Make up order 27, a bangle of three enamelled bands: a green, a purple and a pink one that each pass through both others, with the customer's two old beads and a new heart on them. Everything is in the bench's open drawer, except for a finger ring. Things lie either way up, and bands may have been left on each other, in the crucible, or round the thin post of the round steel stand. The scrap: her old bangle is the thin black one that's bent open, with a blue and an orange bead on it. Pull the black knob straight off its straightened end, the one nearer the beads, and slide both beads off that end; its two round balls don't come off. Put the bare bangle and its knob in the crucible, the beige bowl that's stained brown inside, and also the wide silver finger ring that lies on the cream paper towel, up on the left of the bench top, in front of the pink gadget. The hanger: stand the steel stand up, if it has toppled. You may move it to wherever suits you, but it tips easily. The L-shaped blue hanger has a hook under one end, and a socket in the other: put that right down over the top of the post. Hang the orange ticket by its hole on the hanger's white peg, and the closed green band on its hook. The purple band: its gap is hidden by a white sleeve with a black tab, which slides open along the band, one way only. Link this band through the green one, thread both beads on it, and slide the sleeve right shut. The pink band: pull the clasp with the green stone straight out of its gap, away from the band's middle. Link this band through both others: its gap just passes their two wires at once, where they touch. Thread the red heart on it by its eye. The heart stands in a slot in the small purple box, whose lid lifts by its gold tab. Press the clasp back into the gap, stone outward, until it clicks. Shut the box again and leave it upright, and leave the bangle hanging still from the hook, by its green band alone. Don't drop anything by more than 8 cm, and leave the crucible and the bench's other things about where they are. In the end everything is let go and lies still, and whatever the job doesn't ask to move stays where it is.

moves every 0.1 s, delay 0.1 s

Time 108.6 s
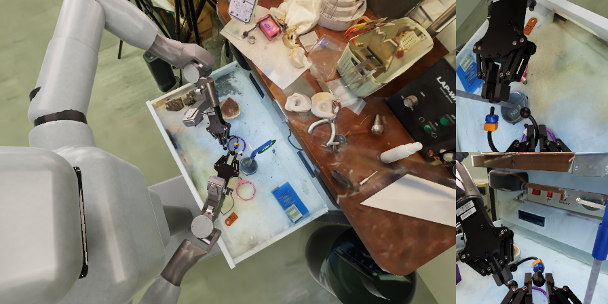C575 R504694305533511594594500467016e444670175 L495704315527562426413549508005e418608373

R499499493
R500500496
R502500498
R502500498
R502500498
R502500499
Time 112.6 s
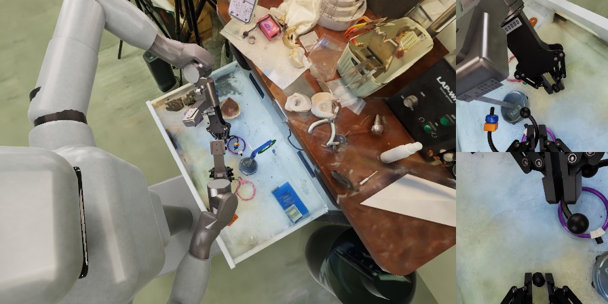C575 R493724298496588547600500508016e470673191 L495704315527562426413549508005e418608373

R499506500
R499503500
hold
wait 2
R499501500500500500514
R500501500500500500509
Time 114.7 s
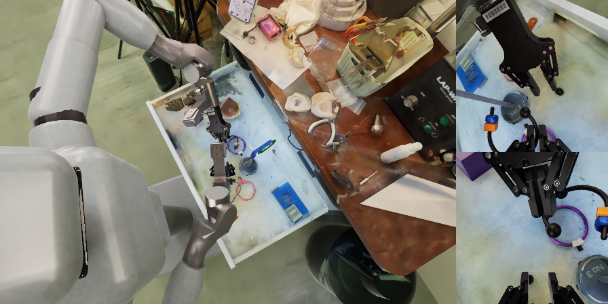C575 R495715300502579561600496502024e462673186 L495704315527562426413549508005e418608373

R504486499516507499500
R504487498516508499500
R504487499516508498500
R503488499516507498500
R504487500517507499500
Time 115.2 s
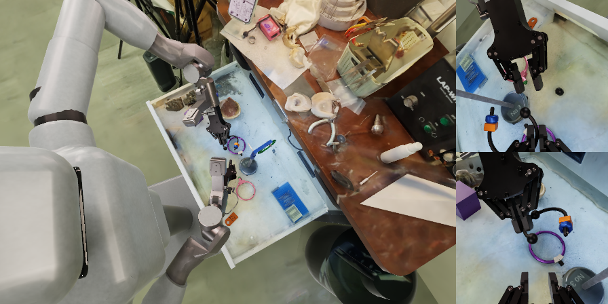C575 R499707301514556582599494487024e446671178 L495704315527562426413549508005e418608373

R505488499516507499500
R504489499515507499500
R504488500516507498500e492496493
R504489501516507498500e496497495
R503490501515506498500
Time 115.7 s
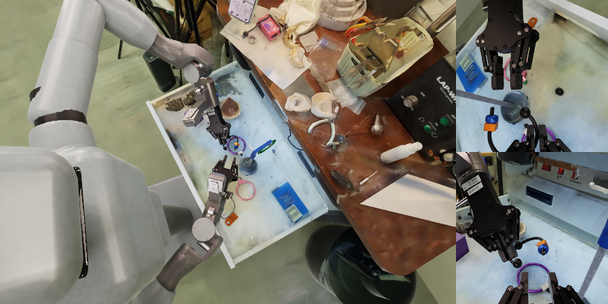C575 R502698302528526592596496472024e438668176 L495704315527562426413549508005e418608373

R501495503510503499500
R502500505504501500500
R504500506503501500500
R505497507503501499500e510504502
R503499506502501500500e512503499
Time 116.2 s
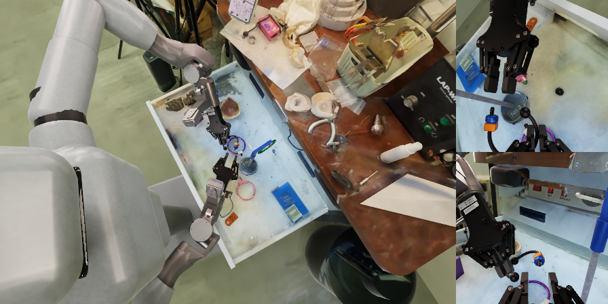C575 R504695303533513594594500467024e437668177 L495704315527562426413549508005e418608373

R500498504
R499499502
hold
hold
R502500506
R504501510
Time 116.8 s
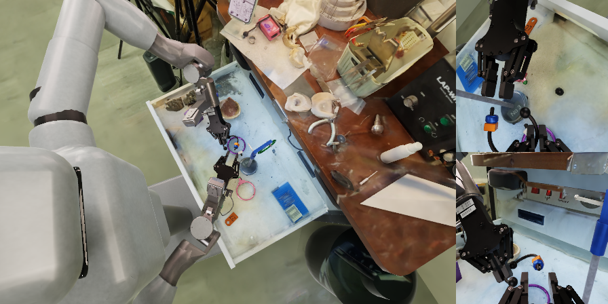C575 R504695305533512594594500467024e440669177 L495704315527562426413549508005e418608373

R505501511499499500500
R504501509e514504503
R502500506e513503499
R501501506
R502502507
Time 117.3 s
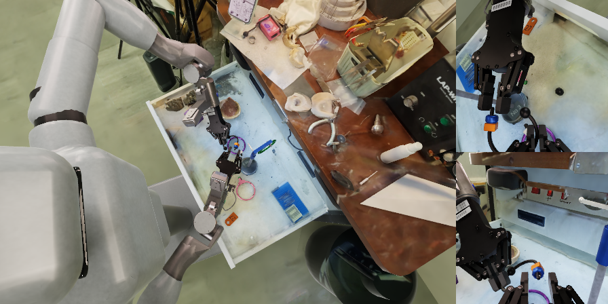C575 R506695309532512594594500467024e444671179 L495704315527562426413549508005e418608373

R503501507
R502501507
R501500505e509502500
R500500502e508501498
hold
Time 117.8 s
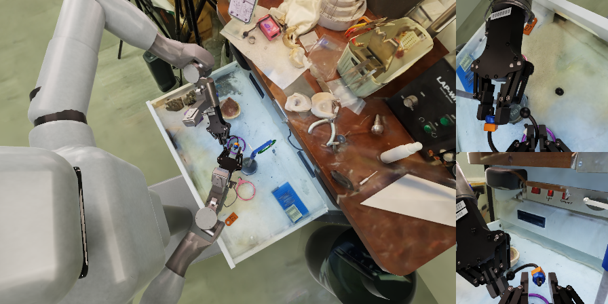C575 R507696311532512594594500467024e446671181 L495704315527562426413549508005e418608373

hold
hold
hold
R500500500500500500476
R500500500500500500476
R500500500500500500485
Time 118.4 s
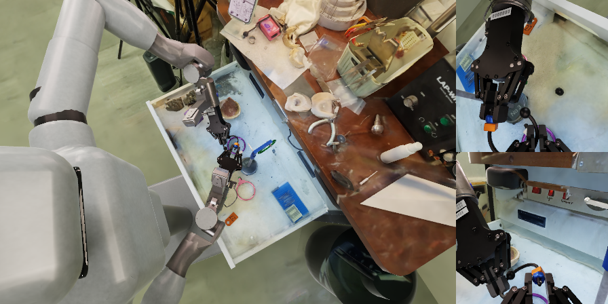C575 R507696311532512594595500468016e447671180 L495704315527562426413549508005e418608373

R500500500500500500485
R500500500500500500485
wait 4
R497498492
R494497484
R492499478498499500490
R491500476495498500490
R491506481489496501490
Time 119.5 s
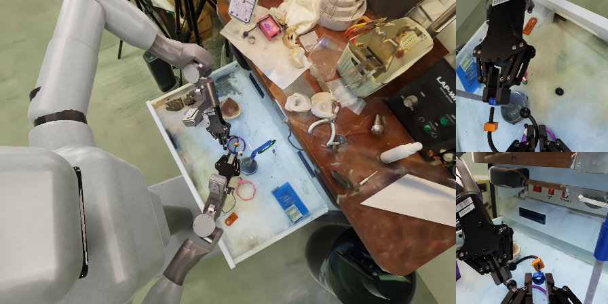C575 R505696305531515594595499469016e446670174 L495704315527562426413549508005e418608373

R492511486484494501490
R493510489483493501490
R494509490483493501490
R494508491483493500490
R494508491483493500490
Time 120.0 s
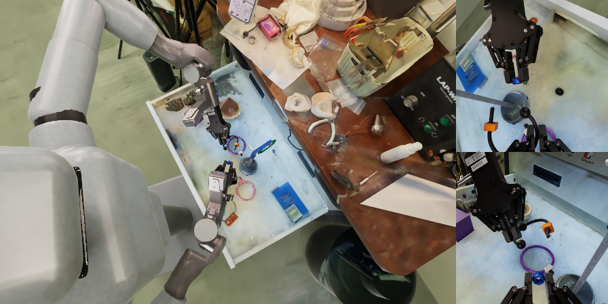C575 R500703298520544588598494480016e450669168 L495704315527562426413549508005e418608373

R494508491483493501490
R495508491483493501490
R496508492483493500490
R496508492483493500490
R495508492483493500490
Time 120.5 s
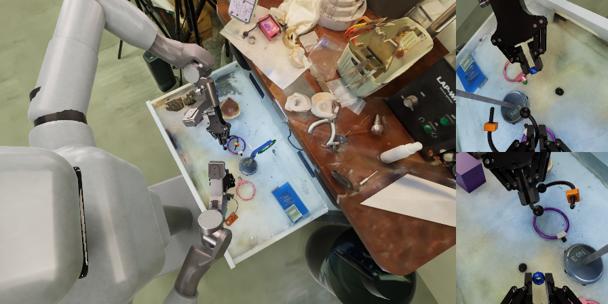C575 R496711292508571570600493495016e462670171 L495704315527562426413549508005e418608373

R495509492483492500490
R495510492482492500490
R498511492482493500490
R497510493483493500490
R497510492482493500490
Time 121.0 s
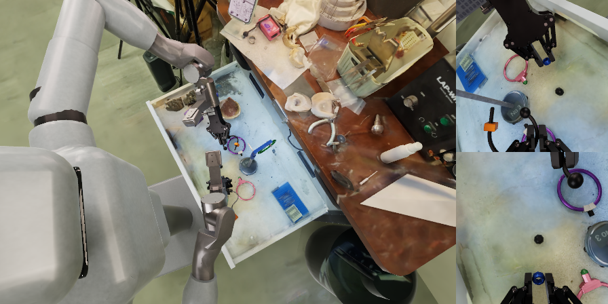C575 R493717286500590543599495510016e479669179 L495704315527562426413549508005e418608373

R491513493484495503490e490506531
R491514494487496503490e498503523
R496510498493498502490
R499506499496499500490
R499505500
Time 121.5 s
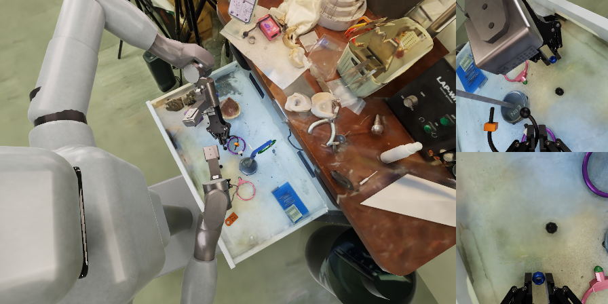C575 R491723282496597524598499519016e478671189 L495704315527562426413549508005e418608373

R499505501
R499506501
R499506501
R499506500
R499504500e503499499
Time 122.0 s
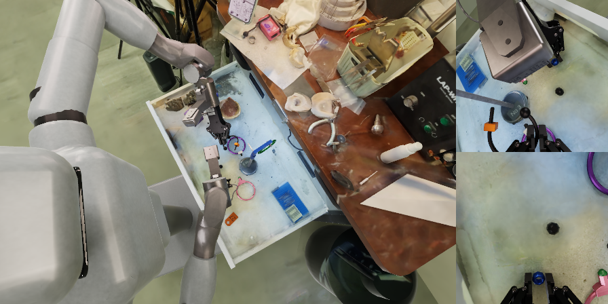C575 R491726282497597522598499519016e478671190 L495704315527562426413549508005e418608373

R499501500e505499499
hold
hold
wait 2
R500500500500500500514
R500500500500500500509
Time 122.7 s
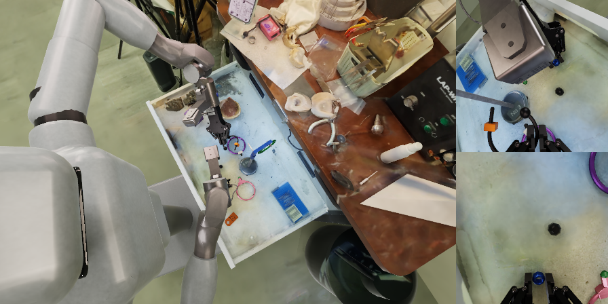C575 R491727282496597523598500519016e479671190 L495704315527562426413549508005e418608373

R500500500500500500507
hold
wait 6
R500487501502500500500
R501475502505500500500
R502481503505501500500
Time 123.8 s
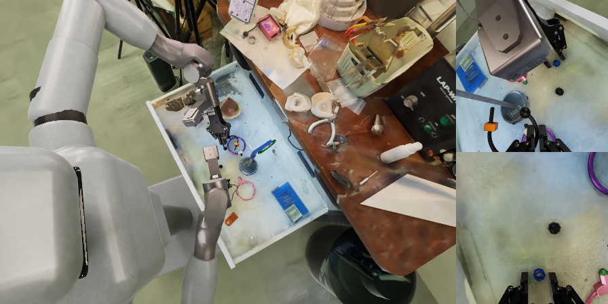C575 R491724283496597524598499519024e479671189 L495704315527562426413549508005e418608373

R501494500
hold
hold
hold
R500496500505500501500
R500491500510500502500
